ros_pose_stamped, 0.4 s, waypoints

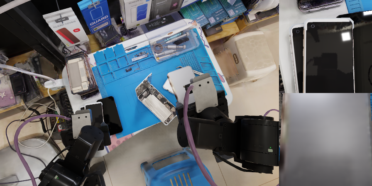R 171 -135 213, 56 1 -83, 5 -100 1, 76. L 194 185 89, 52 -9 -85, -17 -98 -1, 89. Camera 156 23 745, 15 -5 -99, -30 -95 0
right_pose: {position: {x: 0.1714, y: -0.1352, z: 0.2126}, orientation: {x: 0.957, y: 0.024, z: 0.290, w: 0.000}}
right_gripper: {position: 0.0755}
left_pose: {position: {x: 0.1942, y: 0.1848, z: 0.0891}, orientation: {x: 0.959, y: -0.085, z: 0.270, w: 0.021}}
left_gripper: {position: 0.0893}

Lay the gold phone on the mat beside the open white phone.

right_pose: {position: {x: 0.1714, y: -0.1353, z: 0.2125}, orientation: {x: 0.957, y: 0.024, z: 0.290, w: 0.001}}
right_gripper: {position: 0.0609}
left_pose: {position: {x: 0.1967, y: 0.1817, z: 0.0316}, orientation: {x: 0.959, y: -0.080, z: 0.270, w: 0.022}}
left_gripper: {position: 0.0896}
